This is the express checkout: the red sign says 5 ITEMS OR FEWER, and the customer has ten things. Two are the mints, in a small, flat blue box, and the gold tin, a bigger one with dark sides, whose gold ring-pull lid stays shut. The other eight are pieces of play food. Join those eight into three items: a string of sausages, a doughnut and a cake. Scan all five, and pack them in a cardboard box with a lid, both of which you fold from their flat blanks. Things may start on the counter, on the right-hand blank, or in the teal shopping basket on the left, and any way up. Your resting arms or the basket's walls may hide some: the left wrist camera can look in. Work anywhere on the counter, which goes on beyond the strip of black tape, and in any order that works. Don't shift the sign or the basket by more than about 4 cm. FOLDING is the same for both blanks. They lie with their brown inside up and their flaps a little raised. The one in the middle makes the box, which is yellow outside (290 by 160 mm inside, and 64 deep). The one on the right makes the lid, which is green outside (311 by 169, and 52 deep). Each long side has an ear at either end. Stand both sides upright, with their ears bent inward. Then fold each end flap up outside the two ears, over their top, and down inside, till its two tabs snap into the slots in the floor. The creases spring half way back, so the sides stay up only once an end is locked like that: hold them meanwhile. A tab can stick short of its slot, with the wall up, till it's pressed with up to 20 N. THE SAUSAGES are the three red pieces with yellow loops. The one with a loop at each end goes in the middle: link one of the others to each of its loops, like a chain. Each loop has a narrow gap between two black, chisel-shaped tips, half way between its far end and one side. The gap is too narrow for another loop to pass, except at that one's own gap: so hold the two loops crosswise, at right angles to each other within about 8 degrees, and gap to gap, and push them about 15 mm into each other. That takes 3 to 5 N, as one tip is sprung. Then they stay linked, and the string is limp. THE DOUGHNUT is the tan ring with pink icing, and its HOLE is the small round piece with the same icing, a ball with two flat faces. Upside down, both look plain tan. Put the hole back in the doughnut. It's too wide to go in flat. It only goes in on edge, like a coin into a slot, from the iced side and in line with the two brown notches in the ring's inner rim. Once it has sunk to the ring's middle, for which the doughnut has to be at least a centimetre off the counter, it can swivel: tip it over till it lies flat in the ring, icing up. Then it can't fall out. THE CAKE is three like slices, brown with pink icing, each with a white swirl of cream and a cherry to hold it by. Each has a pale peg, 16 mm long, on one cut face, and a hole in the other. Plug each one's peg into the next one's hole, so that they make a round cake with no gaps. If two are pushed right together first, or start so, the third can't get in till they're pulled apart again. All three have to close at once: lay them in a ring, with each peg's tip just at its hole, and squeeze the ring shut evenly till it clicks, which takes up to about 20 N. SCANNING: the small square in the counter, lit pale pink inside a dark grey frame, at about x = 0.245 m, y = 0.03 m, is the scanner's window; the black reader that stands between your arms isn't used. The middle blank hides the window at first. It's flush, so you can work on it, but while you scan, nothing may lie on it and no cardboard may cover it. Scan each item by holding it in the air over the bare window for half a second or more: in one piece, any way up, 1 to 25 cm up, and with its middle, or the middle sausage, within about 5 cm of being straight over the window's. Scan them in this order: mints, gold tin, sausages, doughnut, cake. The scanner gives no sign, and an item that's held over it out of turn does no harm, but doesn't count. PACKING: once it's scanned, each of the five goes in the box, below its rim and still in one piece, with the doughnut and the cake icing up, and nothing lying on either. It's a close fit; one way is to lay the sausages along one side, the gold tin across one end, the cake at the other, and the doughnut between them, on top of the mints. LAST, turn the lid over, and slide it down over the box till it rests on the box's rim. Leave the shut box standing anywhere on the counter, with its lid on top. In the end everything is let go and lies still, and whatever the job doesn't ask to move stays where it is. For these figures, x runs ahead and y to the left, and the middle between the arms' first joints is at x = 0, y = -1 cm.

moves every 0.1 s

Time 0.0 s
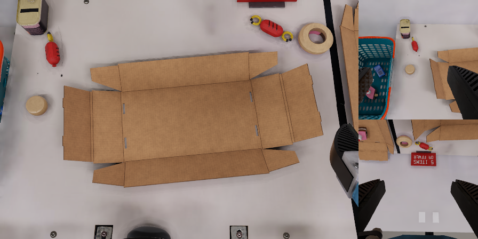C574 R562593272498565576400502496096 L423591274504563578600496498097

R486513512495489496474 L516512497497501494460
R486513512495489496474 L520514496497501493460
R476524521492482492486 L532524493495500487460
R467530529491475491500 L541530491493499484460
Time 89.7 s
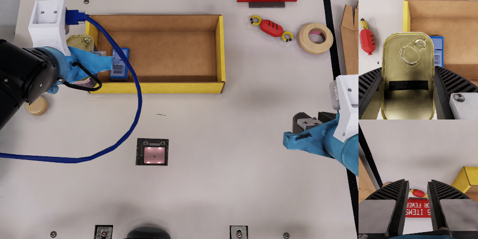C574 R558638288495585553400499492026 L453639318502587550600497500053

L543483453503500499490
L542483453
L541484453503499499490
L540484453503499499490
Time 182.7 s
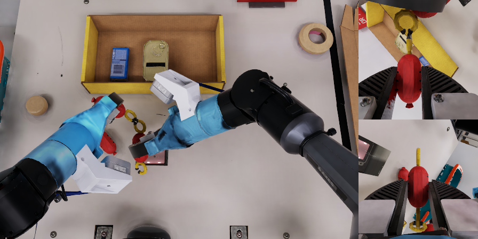C574 R479645275424563482452428450027 L467632293527569567436565459028

R501499498
R501499498
R501499498
R501499498
R501499499
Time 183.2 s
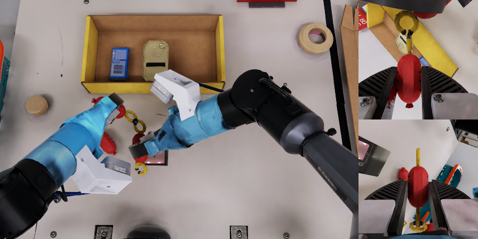C574 R479645275424563481452428451027 L467632293527569567436565459028

R501499499
R501499499
R501499499
R501499499
R501500499
hold
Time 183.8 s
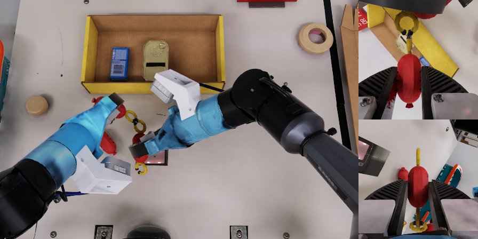C574 R479644275424563481452427451027 L467631293528569567436565459028

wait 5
R501501499499499499490 L500499500499501499490
hold
R500501500
L501499500
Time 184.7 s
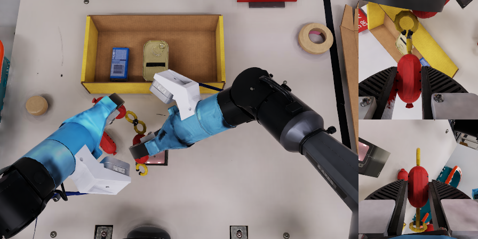C574 R479644275425563480452427451027 L467632292529570566435565459028

hold
R499500501 L501499500
hold
L501499499
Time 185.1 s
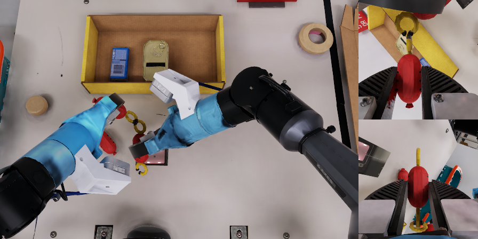C574 R479644275425563480452427451027 L467632292529570566436565459028

R499500501
L501500499
hold
R499500503501501501490 L502500499
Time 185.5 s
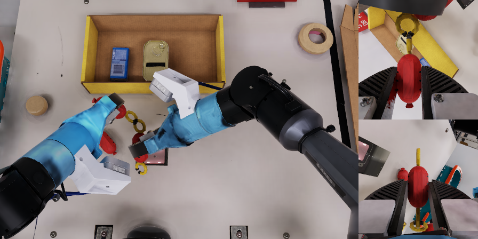C574 R479644275425563480452427451027 L467631292529570566436565459028

R499500505 L503500498500501500490
R499500507502502501490 L504500498
R498499509503503501490 L505500498500502499490
R498499512504504501490 L506500497
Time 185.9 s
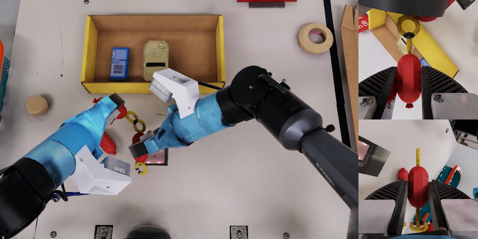C574 R479644275425563480452427451027 L468631292529570566436565459028

R498499515504505501490 L507500497
R498498516504505501490 L508501497500502498490
R498498516504505501490 L509500496500502498490
R498498515504505501490 L510501496500502498490
R498498515504505501490 L511501495500503497490
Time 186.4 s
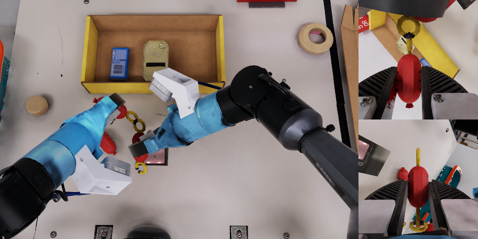C574 R479644275425563480452427450027 L468631292529569566436565460028

R498498515504505501490 L511501495500503497490
R498499515504505501490 L510501495500503498490
R498499513503504501490 L508501496
R497499511503503501490 L505501496500502499490
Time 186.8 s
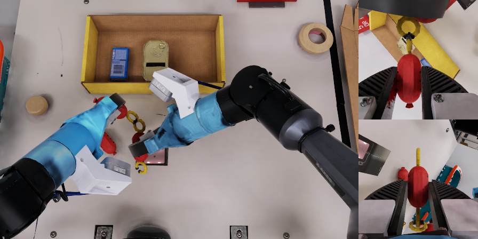C574 R479644275425563480453428450027 L468631292530569566436565460028

R498500505501502500490 L503501497500501500490
R498501500499500500490 L501501497
R498500500 L501501497
R498500500 L502501497
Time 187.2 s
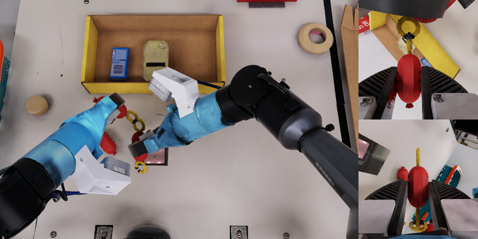C574 R479644276425563480453428450027 L468631293529569566436565460028

R498501501 L502502496
R498501501 L502502496
R499501501 L502502496
R499501501 L502502497
R498501502 L502502497
R499501502 L502502497
R499501502 L502501497
R499501502 L502501497
R499501502 L502501497
R499501502 L502502497
R499501502 L502502497
R500501500 L501501499
R502500498498501500490 L500500500499499500490
R501500499
hold
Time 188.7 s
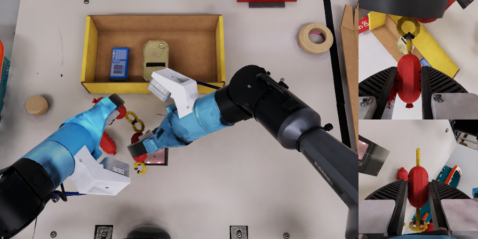C574 R478644275425563479453427450027 L467631292529569566436565460028

R501500503500502500490 L502500499499500499490
R500500506501503500490 L504500498
R500499509502504501490 L505500498
R500499512503504501490 L506500497500501499490
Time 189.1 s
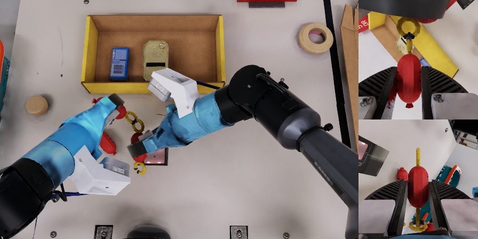C574 R478644275425563479453427451027 L467631292529569566436565459028

R500499514503505501490 L509500497500502498490
R500499516504505500490 L511501496500503498490
R501500514504504500490 L510501497500503498490
R501500507502502500490 L507502497
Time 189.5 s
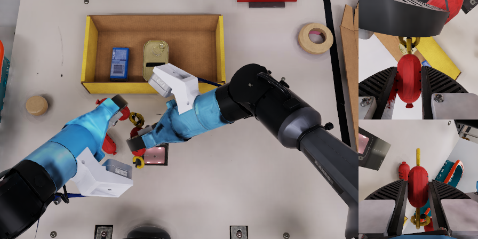C574 R478644278424563483451428451027 L469631292531569565436566461028

R501500506 L508502497499502498490
R501500506 L509502496499502498490
R501500506 L509502496499503498490
R501499506 L509502497499502498490
R500499507 L506502498500502499490
R500499507 L503502498500501500490
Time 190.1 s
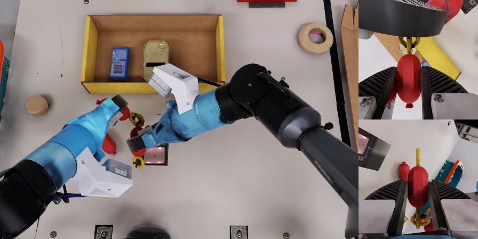C574 R478644278424563483451428451027 L469631292531569565436566461028

R500500499500499500490 L500502499500500501490
R501501491498496500490 L497502500500500502490
R501501491498496500490 L497503499
R501501492498497500490 L498503499
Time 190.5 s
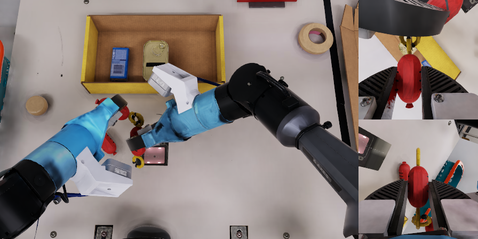C574 R478644278424563483451427451027 L469631292531569566436566461028

R501500493498497500490 L498503499
R501500493499497500490 L498502499
R501500493 L499502499
R502500493 L499502499
R501500493 L498502499
R501500493 L499502499
R502500493 L499502499
R502500493 L499502499
R501500493 L499502499
R501500493 L499502499
R502500493 L499502499
R501500493 L499502499500500501533
R501500493 L499502499500500501533
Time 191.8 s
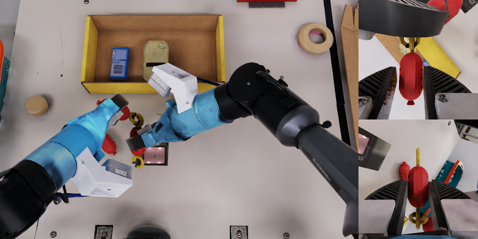C574 R478644278424562482452427451027 L469631291531569565436566461042

R501500493 L498502499499500501527
R501500492499497500490 L497502501499499501508
R501500492499497500490 L497502501
R501500492 L497502501
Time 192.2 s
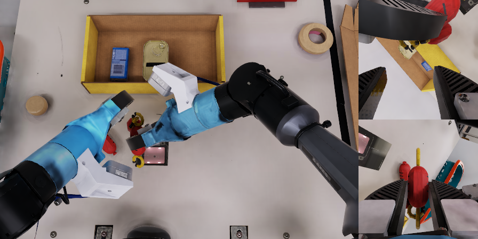C574 R478645278424563483451427451027 L469631291531569565435566461059

R501500492 L497501501
R501500492 L490492497
R501500492 L483483493
R501500492 L478475490
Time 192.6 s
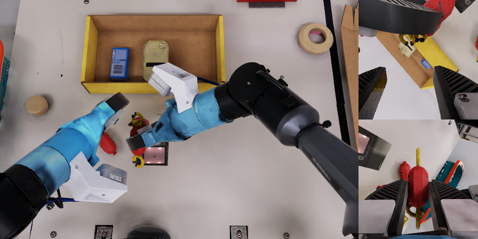C574 R478645278424563483452427451027 L467628289531569565435565461059

R501500492 L476472490
R506496490505489495490 L480502492490498508490
R511493489512481490490 L484532494479497515490
R514490490518475487490 L487554495470497519494
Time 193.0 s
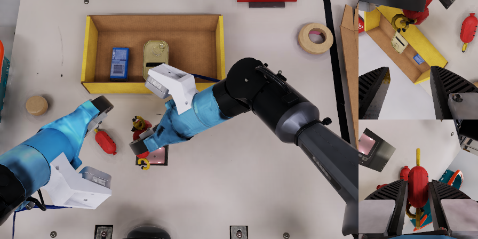C574 R480644277430568478454434440027 L462628286525579557431555453051

R515488491520473486490 L487563494466497519500
R516487491522473488490 L487564493464499517500
R517487492525473489490 L488562493464500515500
R517487493527474491490 L490560493467501513500
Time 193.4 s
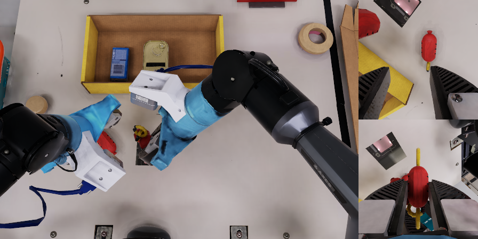C574 R486641275448582477470457415027 L459647284507597522424520438050

R516487495528474492490 L491559493470501511500
R515486496528475491490 L492540495480500507500
R515486497527475490490 L494521497489499503500
R516485497527476489490 L495507498495499501500
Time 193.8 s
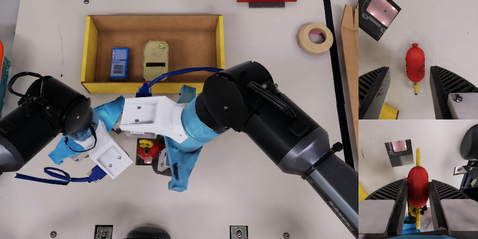C574 R491637273462592488495485401027 L458659283501600503424503436050

R516485497528476489490 L496503499497499501500
R516485498527477489490 L496504498497500502500
R516486498526477488490 L495504498497500502500
R517487498525477488490 L495504498497499502500
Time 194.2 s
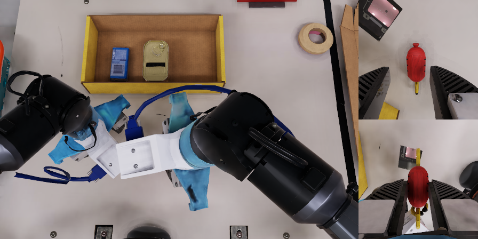C574 R495632272475597506523512404027 L458658283502600503424503436050

R517488498525477487490 L495504498497499502500
R517487498526478489490 L495504498497499502500
R517487499527478490490 L495505498
R515486500529478493490 L495505498
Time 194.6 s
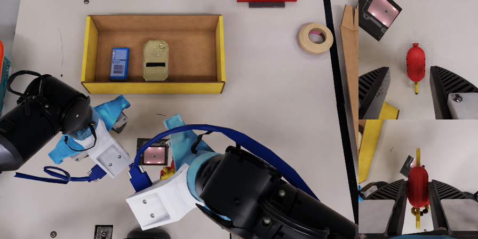C574 R502629269484595526551531419027 L458658283502600503424503436050

R512484501531478496490 L495505499
R511482502532478498490 L495505499
R510481501532478498490 L495505499
R509480501532479499490 L495505498
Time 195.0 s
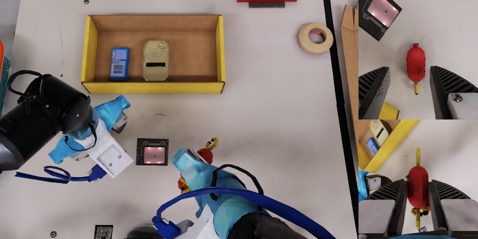C574 R507624268479584550572548449027 L458658283501600502424503436050

R509480500532480501490 L495504498
R503484502522486503490 L496503499
R498488503512493504490 L496503499
R494491503505497504490 L496503499
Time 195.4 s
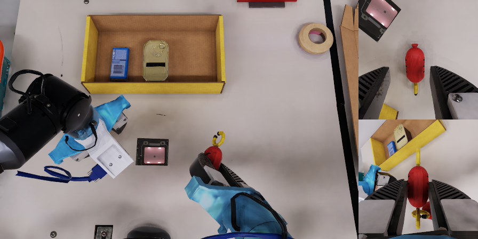C574 R510621268472572563578555472027 L458659283501600502424502436050

R493493501503499504490 L496503499
R494494501502499504490 L496503499
R494494501502499504490 L496503499
R495495501502499503490 L497502499
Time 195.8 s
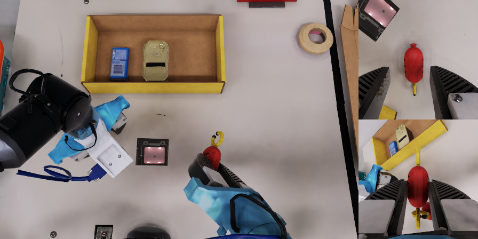C574 R509621268471572564578556472027 L457659283500600501424501435050

R495495501502499503490 L498501499
R495495501502499503490
R495495502502499503490
R496495502502499503490
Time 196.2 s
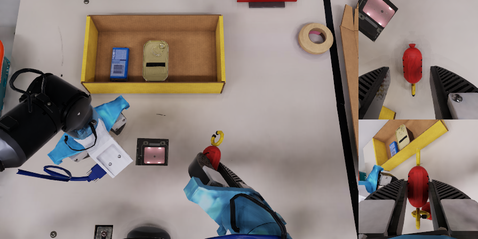C574 R509620268471571564578556473027 L457659283500600500424500435050

R496496501501499503490
R496496500501499503490
R496497500501499503490
R496497501
R496497501
R497497501
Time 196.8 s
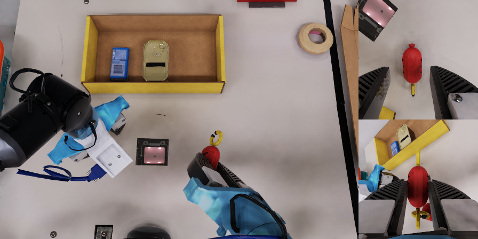C574 R509620268470571564578557473027 L457659283500600500424500435050

R497497501
R497497501
R497497501
R497497501
R497497501
R498497501
R499498501
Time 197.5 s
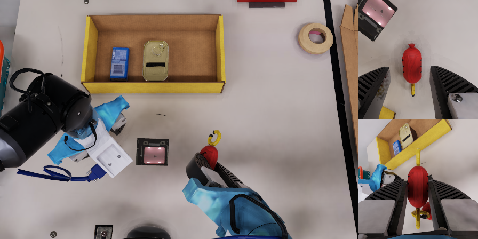C574 R508619268469570564577558474027 L457659283500600500424500435050

hold
hold
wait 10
R480500500500496500490 L499512501
R459500500500491500490 L497524501
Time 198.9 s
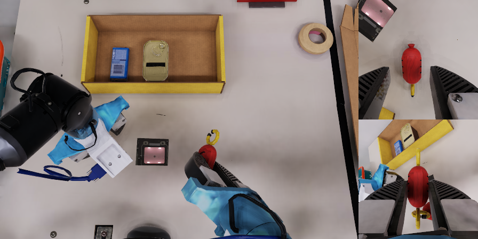C574 R506619268467569564577559475027 L457661283500600499424499435050

R463499500501492500490 L498529501
R476498499501494500490 L499529500
R491499499 L500518500
R495498499 L500509500
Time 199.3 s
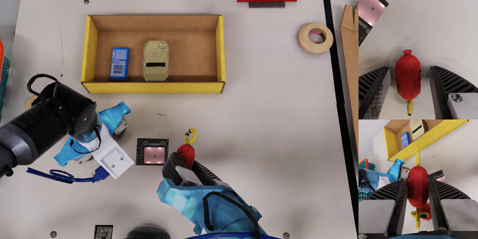C574 R499620269464569562578559479027 L456668283499600500424499435050

R495498499 L500504500
R495498499 L500503500
R495498499 L500503500501501499460
R496498499 L500503499501501499460
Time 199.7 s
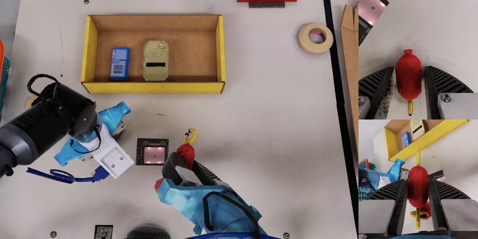C574 R499620269464569562578559479027 L456668283500600500424500435032

R496499499 L500503499501501499464
R496499499 L500502499500501500473
R496499499 L500502498500501500473
R496499499 L500502498500501500473
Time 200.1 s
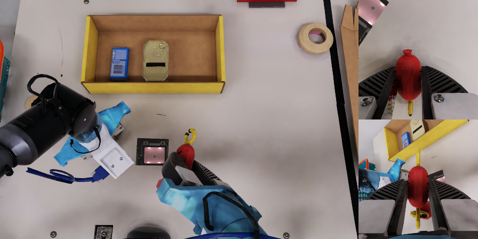C574 R499620269464569562578559479027 L456668283500600500424500435028

R496499499 L503486500501496498490
R496499499 L505470501501492498490
R497499500 L508469504502480495490
R499500500 L511473506504471493490
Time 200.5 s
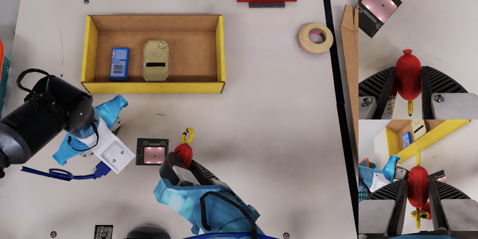C574 R498619269464569562578559480027 L457662284501600501432502427028

L514482506504465491490
L516485506503463490490
L517485509503462488490
L519484510503462488490
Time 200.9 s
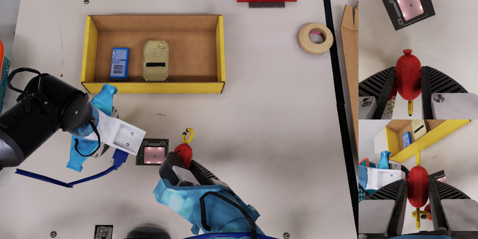C574 R498619269464569562579559481027 L460659285507600504467506406028

L519484512504462487490
L519483512503462487490
L520483512503462487490
L520483512502462487490
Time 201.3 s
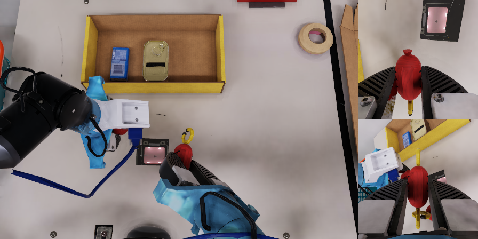C574 R498619269464569562579559481027 L465657288513599509509508401028

L521482512502462486490
L521482511501463485490
L521481511500463485490
L521481511500463484490
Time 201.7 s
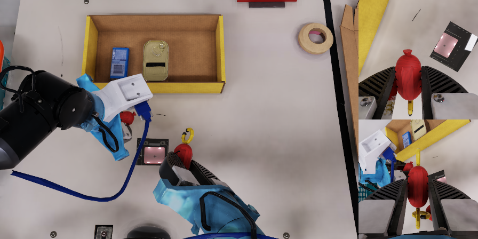C574 R498619269464569562579559481027 L470654291518597515550504413028

L521481511500464484490
L522481511499464484490
L522480511498464483490
L522480511498464483490
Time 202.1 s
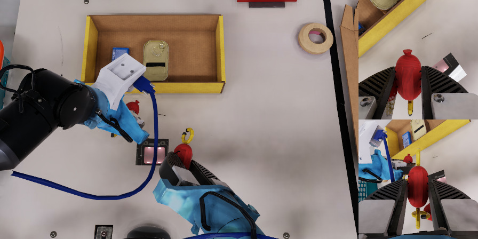C574 R498619269464569562579559481027 L475650294523595520580493441028

L521481511497465483490
L521481511496465482490
L521481511495465482490
L521481511495465481490
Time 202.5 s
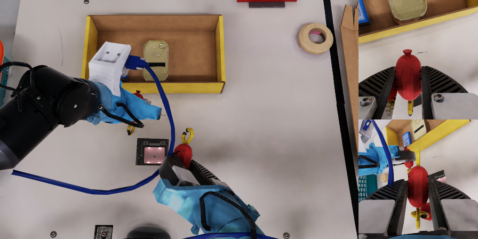C574 R498619269464569562579559481027 L479647297528593524594479472028

L521482511494466481490
L521483511493466481490
L521483511493467481490
L521484511492467481490
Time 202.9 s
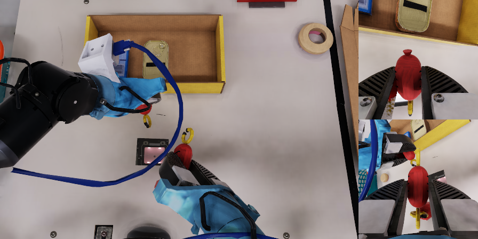C574 R498619269464569562579559481027 L483642301533590528591461517028

L521484510491468480490
L521484510490468480490
L521484510490468479490
L520484511490469479490
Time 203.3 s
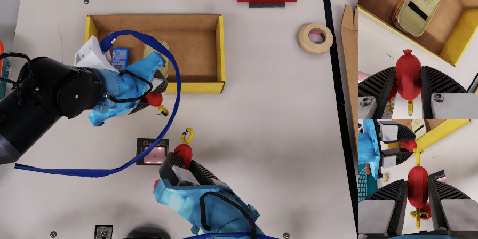C574 R498619269464569562579559481027 L487639304539587531569450552028

R498504505499502499490 L517484504495480484490
R496508510499503497490 L514482497499491489490
R496510514498504496490 L512481491503499493490
R496511516498505496490 L510478487505502494490
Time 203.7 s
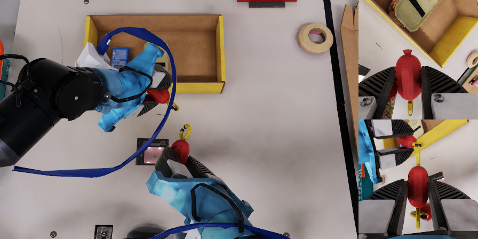C574 R497622271468571562580555477027 L490636303543584532558447562028

R498507511499504497490 L508482490504501495490
R499503506 L506487495503501496490
R501500503 L505491498503500497490
R502499503 L505492499503500497490
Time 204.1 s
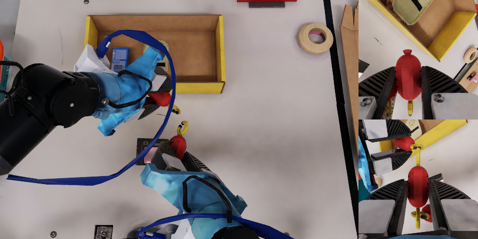C574 R496623273471573562581554476027 L491634302544583533558446561028

R502500502 L505492499503500497490
R503500502 L505491499503500497490
R502500502 L505491499503500497490
R502500502 L504491499503500497490
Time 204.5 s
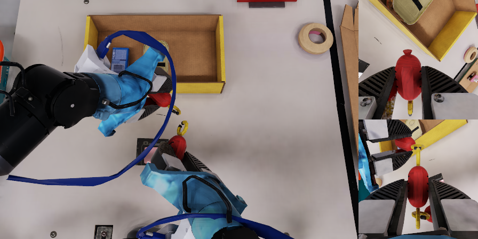C574 R496623273471573562581554476027 L491634302545583532558446561028

R503500502 L504491500503500497490
R503500502 L504491500503500497490
R503500502 L504491500503500497490
R502500502 L504491500503500497490
